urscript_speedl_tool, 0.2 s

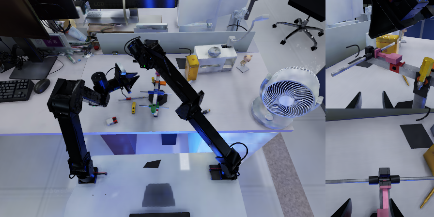R -51 633 682, 14 70 70, 99 -4 -15, 37. L -142 681 643, 86 1 51, 51 0 -86, 21. Camera 835, -1 84 54, 100 1 0

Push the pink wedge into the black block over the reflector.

speedl(in_tool([-0.013, 0.019, -0.008, 0.00, 0.08, 0.01]), a=5) # right
rq_move(143) # right
speedl(in_tool([0.000, 0.000, 0.000, 0.00, 0.00, 0.00]), a=5) # left
rq_move(192) # left
